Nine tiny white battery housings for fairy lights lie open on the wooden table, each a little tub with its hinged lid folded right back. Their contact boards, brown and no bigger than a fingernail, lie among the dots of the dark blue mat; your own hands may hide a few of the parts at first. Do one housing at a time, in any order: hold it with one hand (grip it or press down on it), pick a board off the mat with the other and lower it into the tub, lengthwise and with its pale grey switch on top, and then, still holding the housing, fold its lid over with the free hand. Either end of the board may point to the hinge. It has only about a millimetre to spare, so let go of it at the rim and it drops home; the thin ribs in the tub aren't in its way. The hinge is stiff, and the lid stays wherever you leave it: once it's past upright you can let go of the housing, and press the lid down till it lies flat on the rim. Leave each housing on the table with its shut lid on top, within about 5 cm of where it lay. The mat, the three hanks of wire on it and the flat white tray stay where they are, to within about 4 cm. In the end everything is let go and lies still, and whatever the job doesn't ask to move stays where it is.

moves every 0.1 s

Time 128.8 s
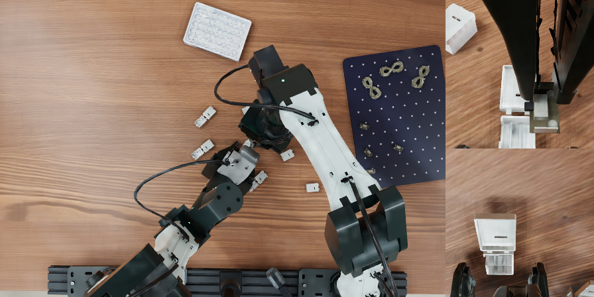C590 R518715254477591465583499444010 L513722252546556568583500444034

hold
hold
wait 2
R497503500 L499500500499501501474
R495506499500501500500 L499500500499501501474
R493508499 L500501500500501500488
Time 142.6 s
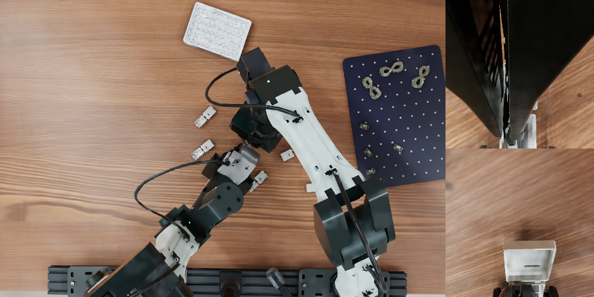C590 R514720255478591464582497443005 L513722253546556569583501444015

R495496502
R496495502 L502500499
R496495501 L502500499
R496495501 L502500499
R496494501 L503500499
R496494501 L502500499
R496494501 L502500499
R497494501 L503500499
R497493501 L503500499
R497493501 L503500499
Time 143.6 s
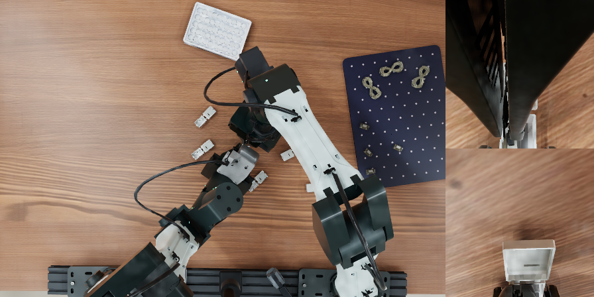C590 R513720255478591464582497443005 L512722253545556569584501445015

R497494501 L503500499
R498495500 L504500498
R499495500 L504500498
R499495500 L504501498
R499495501 L504500498
R500495501 L503501498
R500496501 L503501499
R500497501 L503501499
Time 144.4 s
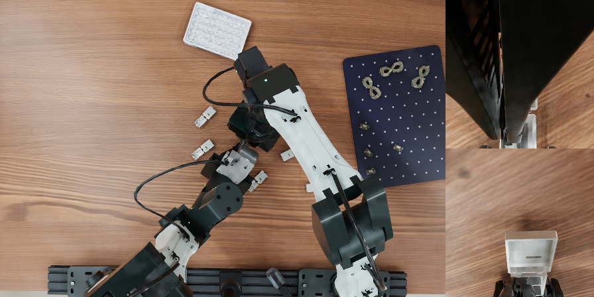C590 R513720255478590464582498443005 L512722253545556570584501445015

R500497501 L503501498
R500497501 L503501498
R500497501 L503501499
R500497501 L503501499
R500497501 L503501499
R500497501 L503500499
R500497501 L503501499
R501497501 L503500499
R501498501 L503500499
L503500499
R508504501501500496500 L503500499
R511506502501500494500 L503500500
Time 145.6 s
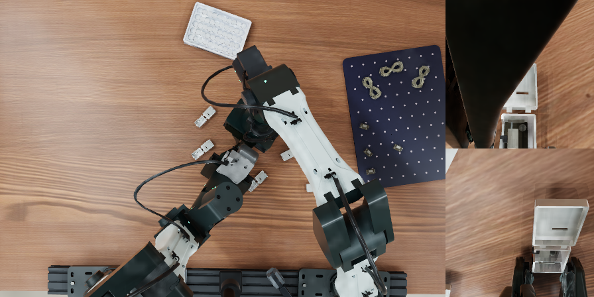C590 R510717255472589464582503443005 L512722253545556570584501445015

R511507502501500494500 L503500499
R516506507500500493500 L503500499
R520505511499501493500 L503500499
R525507518499501495500 L503500499
R532515522498501496500 L503500499
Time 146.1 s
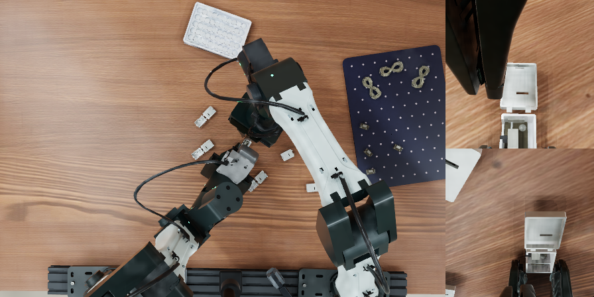C590 R514715259475591467582502443005 L512722253545556570584501445015

R533521522496500497500 L503500500
R530522519495499498500 L502500499
R520522512497498499500 L503500499
R512521506 L503500499
R504521500498498499500 L503500499
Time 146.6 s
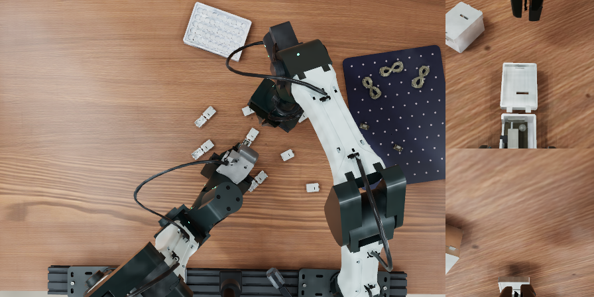C590 R522717266474591467582502442005 L512722253545556570584501445015

R500523496497498498500 L503500499
R497521493496498497500 L502500499
R496521490495499497500 L502500500
R497520489495499497500 L502500499
R499520489494500497500 L503500499
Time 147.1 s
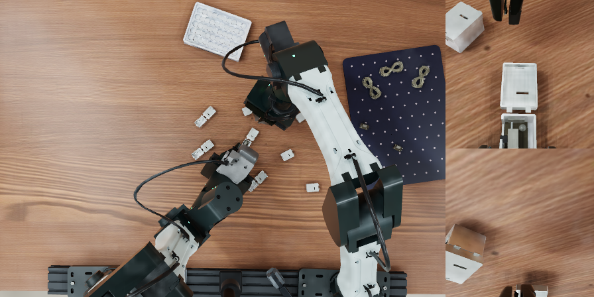C590 R520718267474592470583505444005 L512722253545556569584501445015

R502519489493501496500 L503500499
R503519489493501496500 L503500499
R503519490494501496500 L503500499
R503519490494501496500 L503500500
R503517490494501497500 L502500499
R503512492496500498500 L502500499
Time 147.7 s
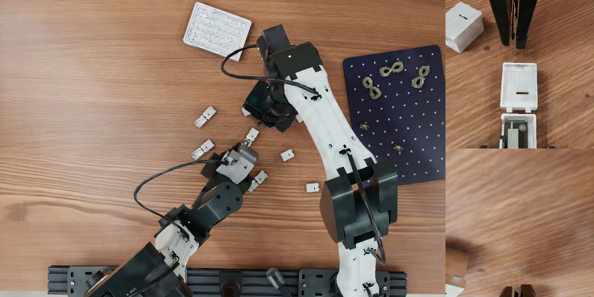C590 R520722265475591466582501443005 L512722253545556569584501445015

R502506496 L502500499
R501502499 L502500500
L502500500
L502500499
L503500499
L503500499
L502500499
R496496498501500501500 L502500500
R492493495502501503500 L502500500
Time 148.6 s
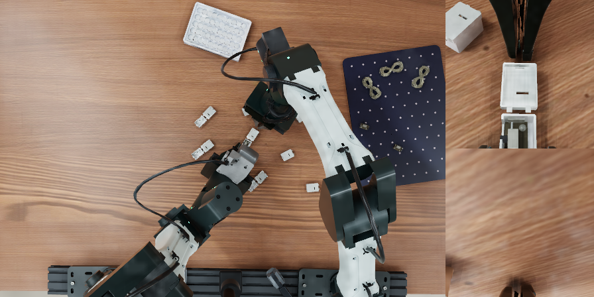C590 R520723264476591465582500443005 L512722253545556569584501445015

R490492492 L502500499
R489492490 L502500499
R491485491 L502500499
R493479493499500502500 L502500500
R492474494 L502500500
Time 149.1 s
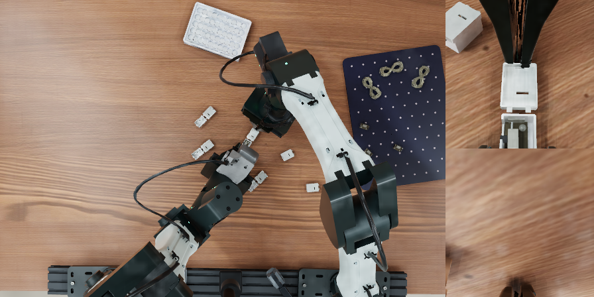C590 R520723263476591467582500443005 L512722253545556569583501445015

R491469494
R488465494501500504500
R486462494501500505500
R485465492501500505500
R485471491501500505500
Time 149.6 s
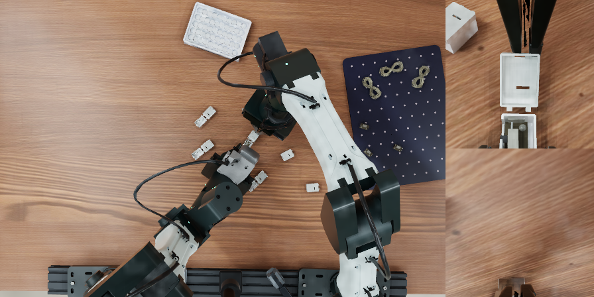C590 R520718261479591465582497443005 L512722253546556568583500444015

R484478491501500505500
R483482491502501505500
R485485489502501504500
R487485490503502504500
R489488489502502503500
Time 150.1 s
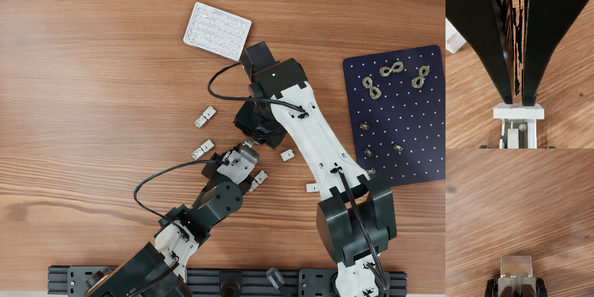C590 R516718256480591463583496445005 L512722253546556568583500444015

R489491488501502503500
R491489493501502503500
R493486497501502503500
R493487498501501504500
R492487499501501504500
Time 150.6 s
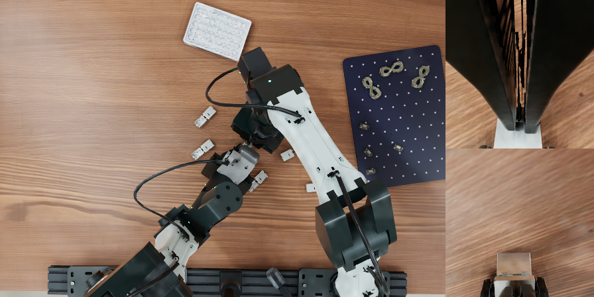C590 R515719254480591464583496444005 L512722253546556568583500444015

R493487498501501504500
R493487499501501504500
R493487499501500504500
R496490501502500503500
R500493502
R501496502
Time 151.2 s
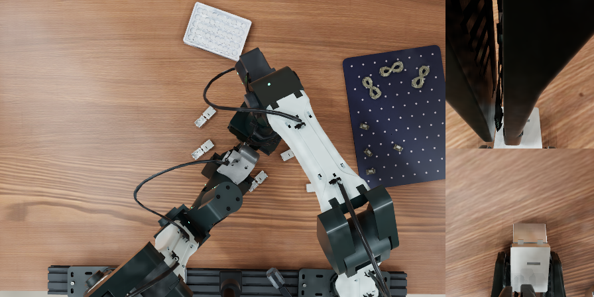C590 R513716254476591465583500444005 L512722253546556568583500444015

R502499501
R502501501
R502501501
R502501501
R502501501
R502501500
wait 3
